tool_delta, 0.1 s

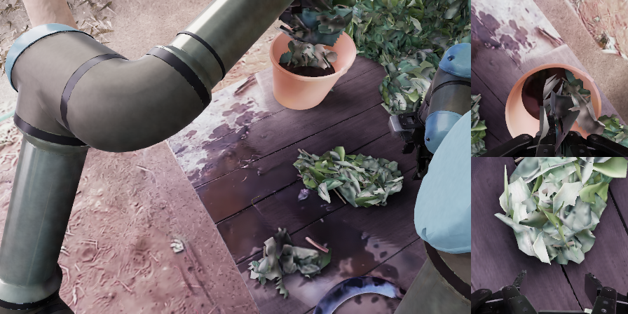R 354 771 488, 0 100 0, -5 0 100, 69. L 100 528 774, 11 99 12, 18 -14 97, 7. Camera 833, -6 82 57, 100 8 0

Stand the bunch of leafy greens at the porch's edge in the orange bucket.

R500500500500500500501 L504487536505505500493
